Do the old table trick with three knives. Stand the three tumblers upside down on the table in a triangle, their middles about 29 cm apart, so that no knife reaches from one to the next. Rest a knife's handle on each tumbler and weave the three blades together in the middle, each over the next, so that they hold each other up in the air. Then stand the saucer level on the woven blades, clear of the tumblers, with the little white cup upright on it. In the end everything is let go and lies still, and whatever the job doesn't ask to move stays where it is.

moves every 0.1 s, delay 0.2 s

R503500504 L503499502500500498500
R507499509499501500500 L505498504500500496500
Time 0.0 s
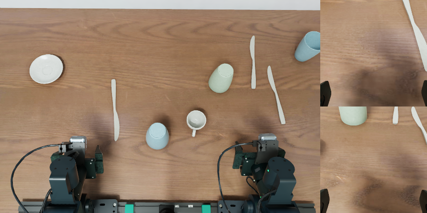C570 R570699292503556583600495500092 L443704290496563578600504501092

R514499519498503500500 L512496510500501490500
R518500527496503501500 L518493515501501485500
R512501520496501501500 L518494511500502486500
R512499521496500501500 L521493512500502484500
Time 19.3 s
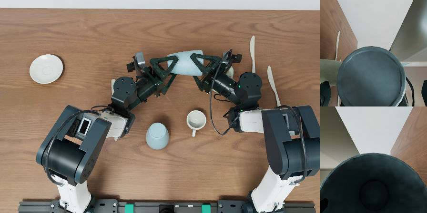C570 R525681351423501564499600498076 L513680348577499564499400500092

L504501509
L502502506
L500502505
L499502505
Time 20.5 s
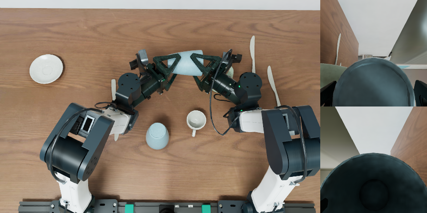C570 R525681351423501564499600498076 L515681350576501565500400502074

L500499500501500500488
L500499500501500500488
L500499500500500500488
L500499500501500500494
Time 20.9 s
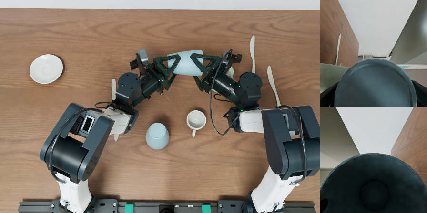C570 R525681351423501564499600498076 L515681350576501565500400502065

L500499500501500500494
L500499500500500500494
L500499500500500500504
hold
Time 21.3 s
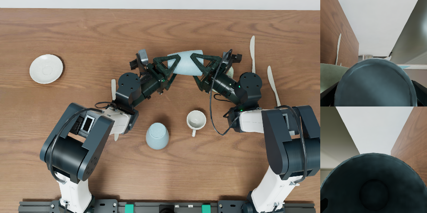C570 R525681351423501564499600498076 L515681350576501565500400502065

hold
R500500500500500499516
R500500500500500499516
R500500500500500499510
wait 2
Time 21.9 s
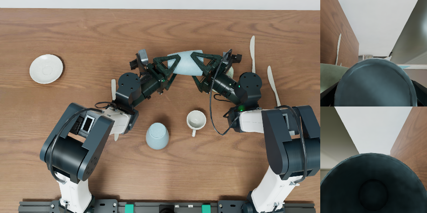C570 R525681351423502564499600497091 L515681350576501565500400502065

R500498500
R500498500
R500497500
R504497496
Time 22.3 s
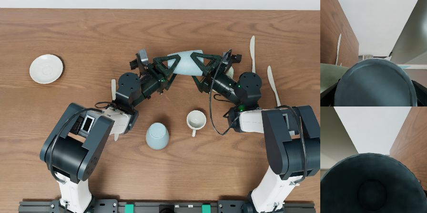C570 R525681351423502564500600497091 L515681350576501565500400502065

R508497493
R519498484 L496500499500500502500
R529496477502500499500 L491501498500500505500
R524494480 L492498498501500504500
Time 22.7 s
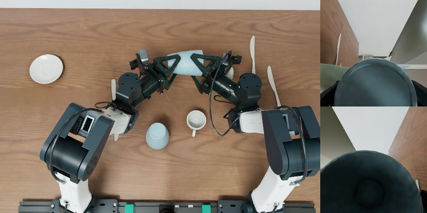C570 R526683350423503564501600496091 L515681350576502565500400502065

R520494482504498491500 L482494494503499508500
R520497482504496483500 L470493492504499513500
R522496484507496478500 L458495488504498519500
R519492488513495475500 L454498485505499522500
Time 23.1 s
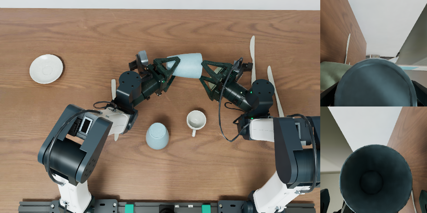C570 R534685345424510565505599491091 L513684350575510565508400506065

R510491493514495481500 L468498486505501516500
R509488499515495480500 L469500486506502517500
R511488502513496478500 L464507484503502520500
R510486505513497483500 L470505486503502516500
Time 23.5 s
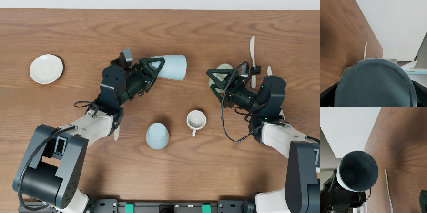C570 R540688339426528561528596490091 L500683348570525567529404506066

R512484509515498481500 L468500487505502517500
R514490508512498478500 L465505485503502520500
R513490508511499482500 L471503489503501516500
R514487511513499480500 L469498491506501517500
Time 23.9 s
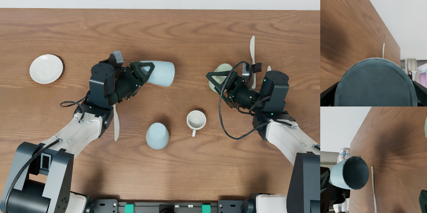C570 R542689337429540558545589493091 L489687344563541566547412510066

R515490510511500478500 L464502490504501520500
R512490510510500482500 L468500494504500516500
R512489511511499480500 L466496497506500518500
R512491510509499478500 L463497496505500520500
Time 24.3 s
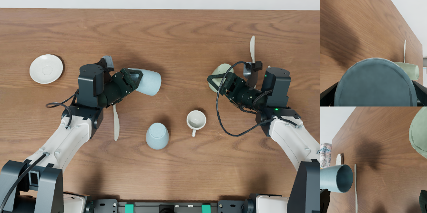C570 R545689337436549559559581498091 L481689341557551565560421510066

R510490509509500482500 L469494499505499516500
R509489510510499481500 L466493500507499518500
R510491509509499479500 L462496498505499521500
R508491509508499483500 L467497498504499517500
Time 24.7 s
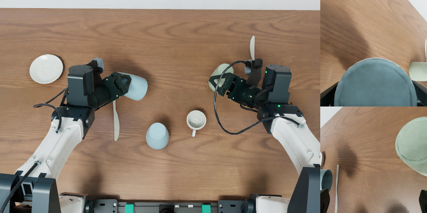C570 R548690338445558560573568502091 L472691338547561564573432510066

R510490510509499481500 L465497499504500519500
R511491509508500478500 L460499497503500521500
R508490508507500482500 L467497498504499517500
R510489510508500481500 L464498498504499519500
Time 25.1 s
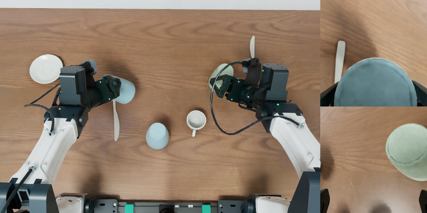C570 R550692338455566561584553505091 L462693336535569564584447511066

R512491509508500479500 L461501495502499522500
R510490509507500483500 L466502496502499518500
R511490509507500481500 L464503495502499520500
R512490509507500480500 L461507492500498521500
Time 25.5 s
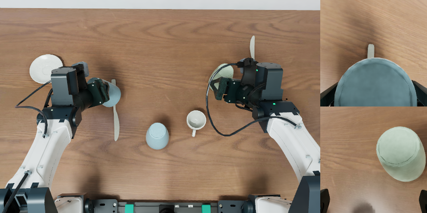C570 R552693338467571562593536509091 L452695335521574564592463511066

R509489508507500483500 L466507492500498518500
R510488508507501484500 L467512489498498517500
R509488508506501486500 L470516487498498515500
R508489507506501487500 L471518486497498514500
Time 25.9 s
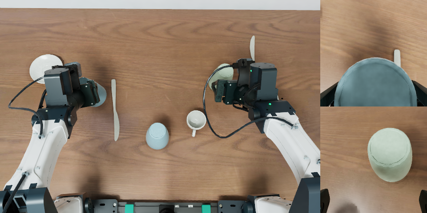C570 R554694338478574563597519512091 L443695335507575565597481511066

R507489507505501490500 L478516487497498511500
R505489507505501492500 L483517489498499509500
R504489507504501494500 L487518490498499506500
R503489506504501495500 L488521489497498504500
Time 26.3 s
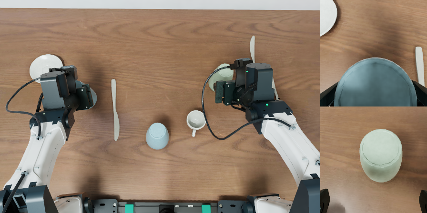C570 R556695339487575564599506513091 L436698334497576565599494511066

R502488506504501496500 L490521489497498503500
R501489506504501497500 L491521490496498503500
R501488506504501499500 L493523489495498502500
R500489506504501500500 L494524490496498501500
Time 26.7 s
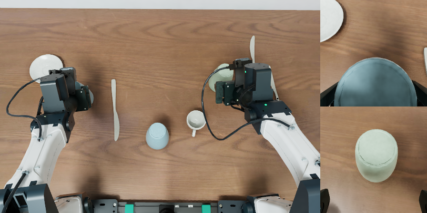C570 R557695339490575565599502513091 L434699334495574567599497511066

R500489506504501500500 L495524489496498500500
R500489506503501500500 L495522489495498500500
R499490505503501500500 L495518489495498500500
R499493503 L495515490496498500500
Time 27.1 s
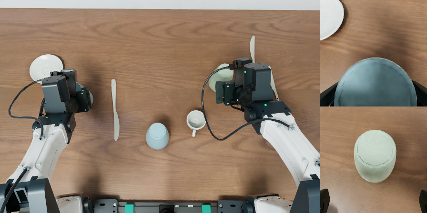C570 R557694339491575566599500513091 L434702334494575566599499511066

R500498501 L495514490497498500500
L495514490497498500500
L496515490496498500500
L497512492497498500500
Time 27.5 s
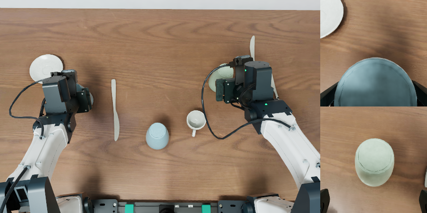C570 R557692340492574567599500513091 L433703334493575566599499511066

L498507495
L498504497
L499502499
L499502498
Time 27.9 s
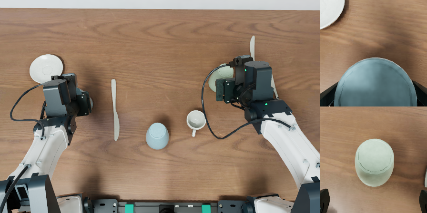C570 R557692340492573567599500513091 L433706332492577564599500512066

L499502498
L499502498
L499502498
L499502499
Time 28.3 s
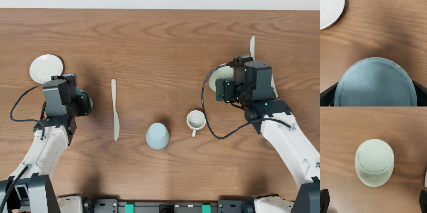C570 R557692340492573567599500512091 L433706332492576564599500512066

L499502498
L499501498
L499501499
L499501499
L499501499
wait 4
R499504503 L499501499499500500521
R499506506 L499501499499500500521
R498513513 L501499501500501500512
R498519518 L505496505502502499500
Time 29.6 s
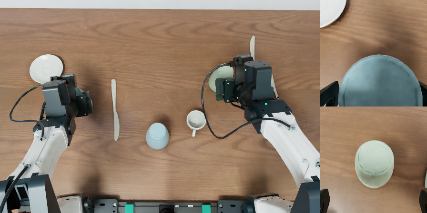C570 R557692341492573568599500512091 L432707331491577563599500514079

R498523520 L506491502502502499500
R498524519 L506487499502502499500
R498521517 L507476491502502499500
R497519516 L507461487505502500500
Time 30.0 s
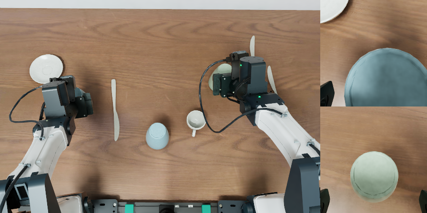C570 R556698349492573568599500512091 L431708329491579560599501515085

R498515511 L507454483507503500500
R499512507 L507454480508504500500
R500508504 L507462483508504500500
R499505502 L507469479508506500500
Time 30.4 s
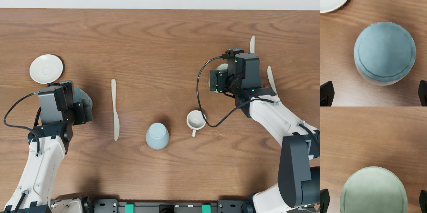C570 R555703353492573568599500512091 L432701321491580559599500515085

R499503500 L508476472506507500500
R500503499 L508483472505507500500
R500503500 L510483471505508500505
R500503499 L510486467504509500505
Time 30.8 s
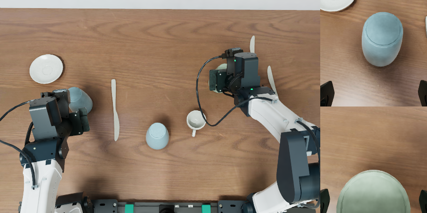C570 R555704354492573568599500512091 L433692311492577563599500513085

R500503499 L510487471505509500500
R500502499500500500494 L510486474506510500500
R500501499500500500494 L511488475505510499500
R500502499499500500488 L511489479505509499500
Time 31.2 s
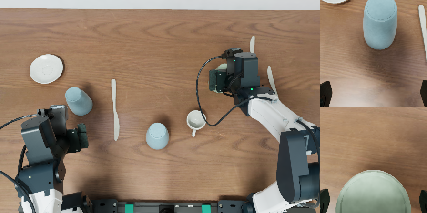C570 R555704354492573568599500512089 L434689299494576564600500509089

R500502498499500500488 L511490486505509500500
R500502498499500500488 L510491489504509500500
R500502498499500500488 L509492494504507500500
R500502499499500500488 L508491499504506500500
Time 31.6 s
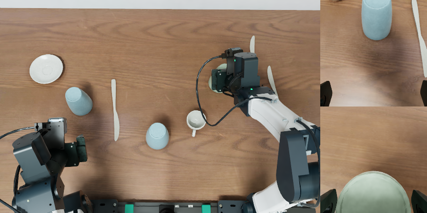C570 R555704354492573568599500512074 L435687292496575566600500506089

R500501499499500500488 L507492502504506500500
R500501499499500500488 L506493502504505499500
R500498499499500500488 L506492502504504499500
R500495499500500500494 L506493502503504499500
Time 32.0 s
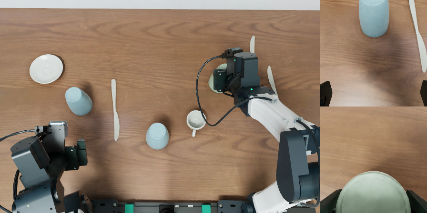C570 R555704354492573568599500512064 L436687291497575566600500504089

R500491499500500500494 L505494502503503500500
R500489499500500500494 L503494501502503500500
R500486500501500500504 L502495501
R500483500 L501496501
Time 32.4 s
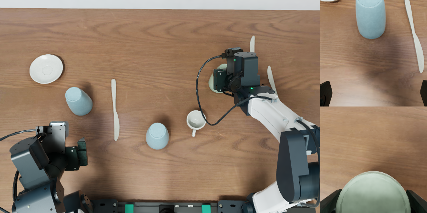C570 R555704354492574566599500512064 L437686291500573568600499501089

R500483501 L499496501
R500481501503500501500 L499496501
R500478503504500501500 L498496501
R499478503504500501500 L498497501
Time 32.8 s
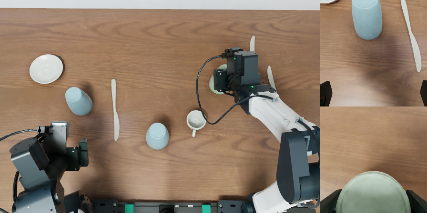C570 R555704353492576565599500512064 L438686291501573568600499499089

R499478504505499501500
R499478505506499501500
R499479505506499501500
R499479505506499501500
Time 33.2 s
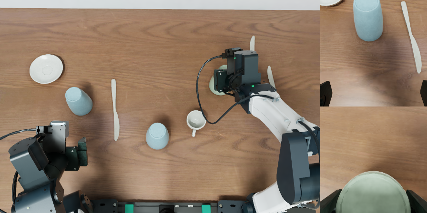C570 R555704352492577563599500512064 L437685292501573569600499499089

R498479505506499501500
R498482505505499500500
R499489504503499500500
R500496502
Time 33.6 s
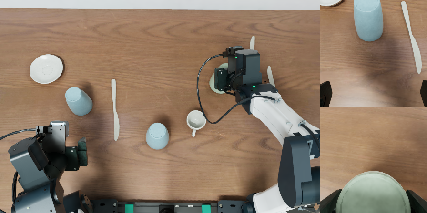C570 R555700353492575566599500512064 L437685292501573569600500500089

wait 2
R494499501
R489498503500498500500
R478494507500497500500
R467494510499495500500
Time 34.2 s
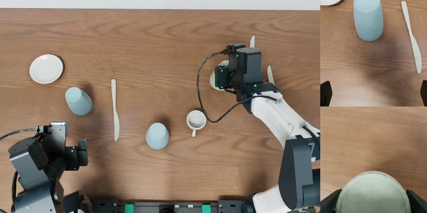C570 R555698354491573568599500512064 L437685292501573569600499500089

R474499508499497500500
R474506509497497500500
R472512508495497499500
R470511510496497499500
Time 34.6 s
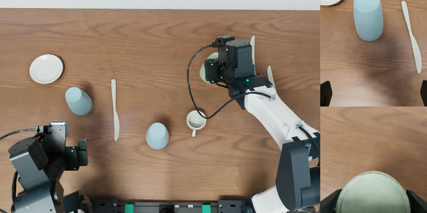C570 R545691357485570569598500520064 L437685292501573568600499500089

R466510510497497499500
R465511511496497499500
R469514511496497499500
R467516511496497499500
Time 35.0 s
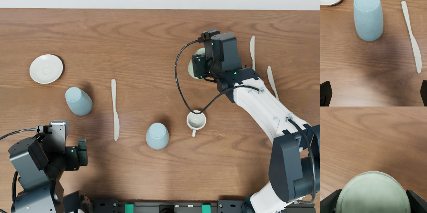C570 R533690361481571568596500527064 L437685292501573568600499500089

R466517511496497499500
R468518510496497498500
R466520510496496498500
R466521512496496498500
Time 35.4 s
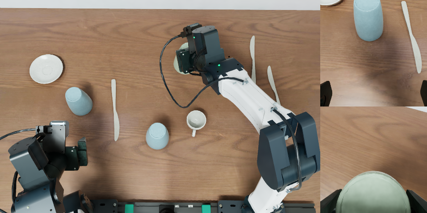C570 R521689365475571566594501534064 L437685292501573568600499500089

R468521511496496498500
R466523510496495498500
R464523511496494498500
R467524510496495498500
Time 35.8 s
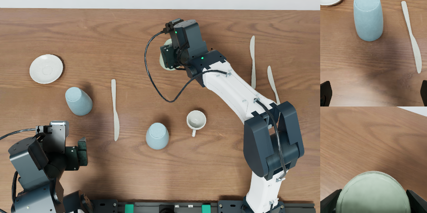C570 R509690369471571564592501540064 L437685292501573568600499500089

R468526508496494497500
R472527507496495497500
R474526506497495498500
R479526504497496498500
